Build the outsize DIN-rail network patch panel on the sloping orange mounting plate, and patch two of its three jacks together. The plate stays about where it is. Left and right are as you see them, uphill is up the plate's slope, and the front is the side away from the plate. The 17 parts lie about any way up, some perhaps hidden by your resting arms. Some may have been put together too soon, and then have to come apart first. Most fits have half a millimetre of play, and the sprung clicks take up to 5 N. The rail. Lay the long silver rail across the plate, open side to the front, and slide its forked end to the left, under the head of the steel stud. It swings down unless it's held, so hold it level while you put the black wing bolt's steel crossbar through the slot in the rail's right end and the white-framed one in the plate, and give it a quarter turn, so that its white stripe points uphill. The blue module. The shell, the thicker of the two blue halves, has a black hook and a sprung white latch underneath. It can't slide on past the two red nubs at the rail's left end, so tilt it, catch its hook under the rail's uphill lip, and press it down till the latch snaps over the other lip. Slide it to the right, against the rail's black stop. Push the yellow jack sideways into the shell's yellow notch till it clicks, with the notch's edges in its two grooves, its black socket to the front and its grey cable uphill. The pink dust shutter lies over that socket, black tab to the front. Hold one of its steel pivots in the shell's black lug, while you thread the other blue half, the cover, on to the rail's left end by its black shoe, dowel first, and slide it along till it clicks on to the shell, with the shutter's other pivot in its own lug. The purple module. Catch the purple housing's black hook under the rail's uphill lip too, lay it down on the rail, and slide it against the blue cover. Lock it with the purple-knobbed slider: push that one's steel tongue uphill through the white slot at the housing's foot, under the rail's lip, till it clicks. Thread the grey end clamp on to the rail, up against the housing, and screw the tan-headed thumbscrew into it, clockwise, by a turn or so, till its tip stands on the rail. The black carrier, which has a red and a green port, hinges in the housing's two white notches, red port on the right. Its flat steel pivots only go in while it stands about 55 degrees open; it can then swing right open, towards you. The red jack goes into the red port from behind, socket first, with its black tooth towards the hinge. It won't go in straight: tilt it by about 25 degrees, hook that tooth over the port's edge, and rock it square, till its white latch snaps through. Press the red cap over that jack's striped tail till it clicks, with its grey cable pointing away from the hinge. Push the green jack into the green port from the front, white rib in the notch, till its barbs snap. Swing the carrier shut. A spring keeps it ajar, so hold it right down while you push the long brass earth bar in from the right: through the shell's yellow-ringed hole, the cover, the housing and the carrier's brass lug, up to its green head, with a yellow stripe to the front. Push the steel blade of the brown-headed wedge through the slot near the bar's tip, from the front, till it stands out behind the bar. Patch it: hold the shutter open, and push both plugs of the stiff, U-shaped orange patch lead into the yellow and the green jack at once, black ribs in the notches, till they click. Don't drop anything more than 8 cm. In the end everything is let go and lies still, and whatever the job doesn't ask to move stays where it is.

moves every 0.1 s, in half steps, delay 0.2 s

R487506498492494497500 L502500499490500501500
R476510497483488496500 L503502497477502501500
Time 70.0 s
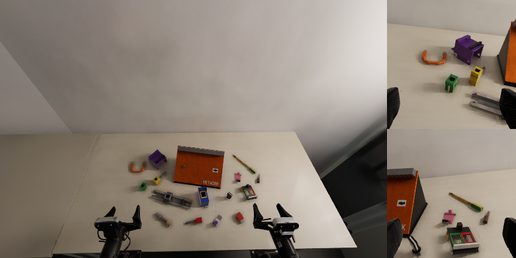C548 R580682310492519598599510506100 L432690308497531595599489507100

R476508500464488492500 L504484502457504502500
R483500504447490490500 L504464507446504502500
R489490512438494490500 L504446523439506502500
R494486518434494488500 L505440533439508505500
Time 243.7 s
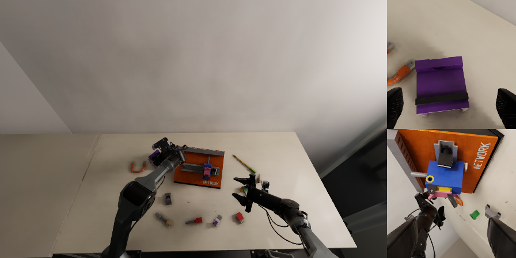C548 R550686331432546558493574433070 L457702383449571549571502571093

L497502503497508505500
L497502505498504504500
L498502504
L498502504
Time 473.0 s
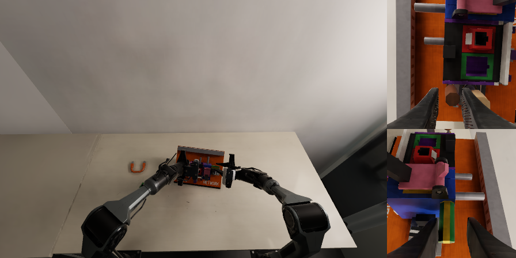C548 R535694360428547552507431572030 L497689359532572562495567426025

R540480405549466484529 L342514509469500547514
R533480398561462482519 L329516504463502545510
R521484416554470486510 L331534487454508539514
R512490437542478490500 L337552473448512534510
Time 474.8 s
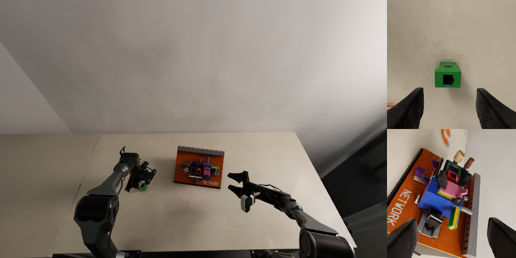C548 R545687338420534550484408537070 L436713345500600502463502407053

hold
L498498504
L498498504
L497498503
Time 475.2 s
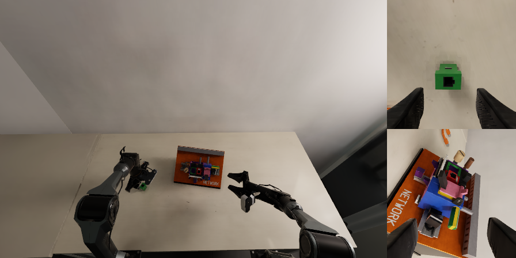C548 R545687338420534550484408537070 L436713344500600502463502407053

L498496504
L500496503
L500506503
L498518501
L498528501
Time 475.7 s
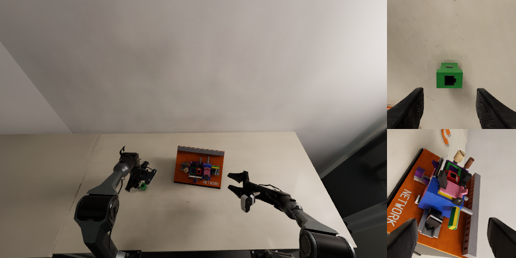C548 R545687338420534550484408537070 L436713345500600502463502407053

L500534497
L500534494
L501524492
L501520492
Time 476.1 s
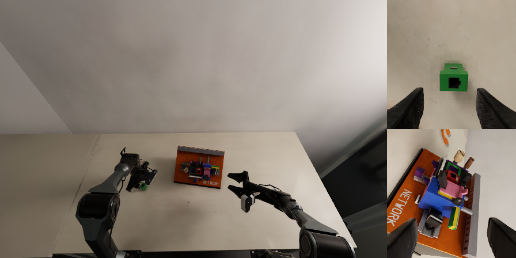C548 R545687338420534550484408537070 L436715346500600503463503407053

L501520492
L501524492
L501524492
L501524492
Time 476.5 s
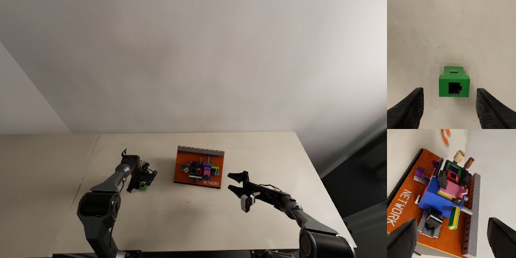C548 R545687338420534550484408537070 L436719346501600504463503407053

L501518492
L501512492
L501508492
L502506490
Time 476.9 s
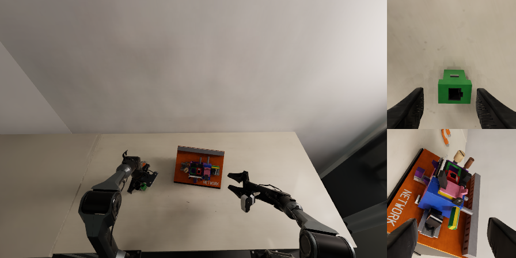C548 R545687338420534550484408537070 L436721346501600503463503407053

L502506493
L502504496
hold
hold
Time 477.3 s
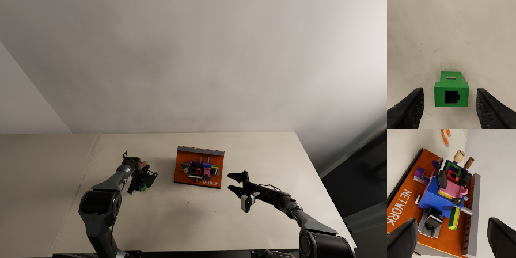C548 R545687338420534550484408537070 L436722345500600502463502407053

hold
L500500500500502500460
L500500500500502500460
L500500500500500500460
L500498500500500500470
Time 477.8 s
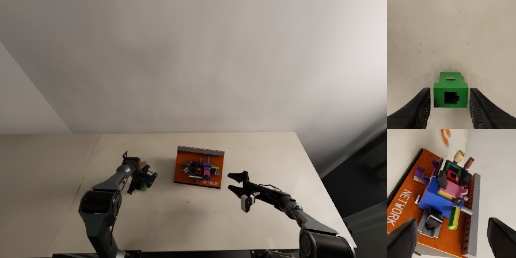C548 R545687338420534550484408537070 L436722345500600502463502407036

L500500500500500500470
L500500500500500500470
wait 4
L500490500
L499480498
L499454493
L498430486
L513406475507498505490
